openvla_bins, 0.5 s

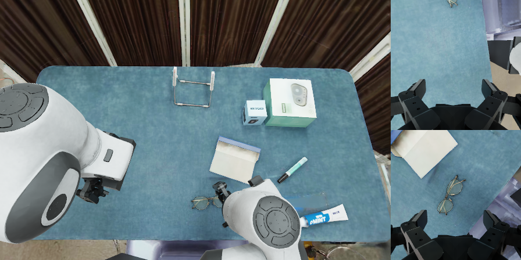R 89 217 646, -8 26 96, 51 84 -18, 85. L -201 103 547, -2 40 92, -22 89 -39, 85. Camera 853, 1 -38 -93

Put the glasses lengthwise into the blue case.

95 134 164 136 114 98 255 128 128 128 128 128 128 255
